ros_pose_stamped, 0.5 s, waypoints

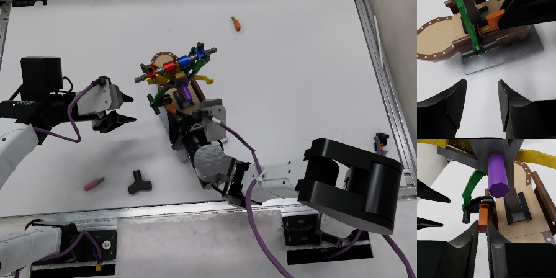R 271 38 144, 94 35 -1, 32 -85 -42, 11. L 291 139 147, 21 -87 -45, -97 -13 -21, 44. Camera -30 -28 804, 33 -1 -94, -7 -100 -1
right_pose: {position: {x: 0.2714, y: 0.0382, z: 0.1439}, orientation: {x: -0.710, y: 0.025, z: -0.649, w: 0.270}}
right_gripper: {position: 0.0106}
left_pose: {position: {x: 0.2906, y: 0.1388, z: 0.1469}, orientation: {x: 0.601, y: -0.603, z: 0.448, w: 0.272}}
left_gripper: {position: 0.0437}

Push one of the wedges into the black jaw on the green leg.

right_pose: {position: {x: 0.2874, y: 0.0450, z: 0.1439}, orientation: {x: -0.712, y: 0.021, z: -0.647, w: 0.273}}
right_gripper: {position: 0.0000}
left_pose: {position: {x: 0.2905, y: 0.1381, z: 0.1473}, orientation: {x: 0.598, y: -0.607, z: 0.447, w: 0.272}}
left_gripper: {position: 0.0436}
